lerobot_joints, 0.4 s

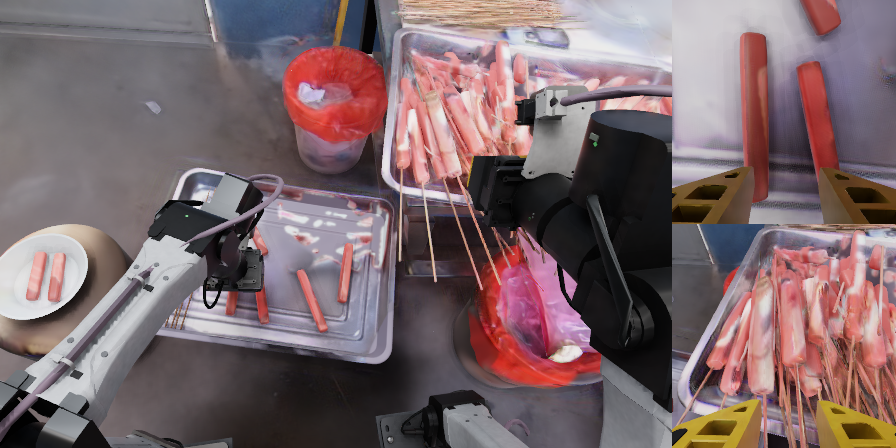R joints 0 65 109 -76 3 2, 247 -238 636, 86 -5 -52, -6 -100 0, 27. L joints -28 89 72 -64 0 -20, 273 88 322, 16 -7 -99, -14 -99 5, 31. Camera -3 4 996, 47 -12 -87, -14 -99 6
{"right_j1.pos": 0.2, "right_j2.pos": 64.6, "right_j3.pos": 109.1, "right_j4.pos": -75.5, "right_j5.pos": 3.4, "right_j6.pos": 2.1, "right_grip.pos": 29, "left_j1.pos": -27.8, "left_j2.pos": 88.7, "left_j3.pos": 72.4, "left_j4.pos": -63.9, "left_j5.pos": -0.2, "left_j6.pos": -20.0, "left_grip.pos": 33}

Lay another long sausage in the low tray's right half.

{"right_j1.pos": 0.2, "right_j2.pos": 64.6, "right_j3.pos": 109.1, "right_j4.pos": -75.5, "right_j5.pos": 3.4, "right_j6.pos": 2.1, "right_grip.pos": 29, "left_j1.pos": -26.4, "left_j2.pos": 86.6, "left_j3.pos": 71.9, "left_j4.pos": -64.9, "left_j5.pos": -2.9, "left_j6.pos": -17.6, "left_grip.pos": 34}
